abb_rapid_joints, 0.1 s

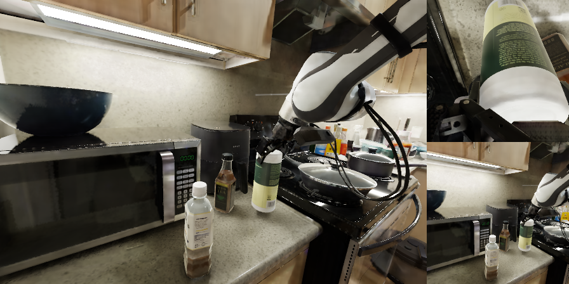R joints -4 9 1 -124 1 159 0, 659 -24 205, 42 -1 -91, 2 100 -1, 85. Camera 261 423 386, 85 -48 -21, -48 -88 5
MoveAbsJ [-3.7,8.7,1.5,-124.5,0.5,158.8,0.0], vmax, fine, tool0;
g_MoveTo 85.3;

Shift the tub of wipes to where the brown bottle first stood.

MoveAbsJ [-4.0,11.9,0.8,-122.1,0.4,159.5,0.6], vmax, fine, tool0;
g_MoveTo 45.8;
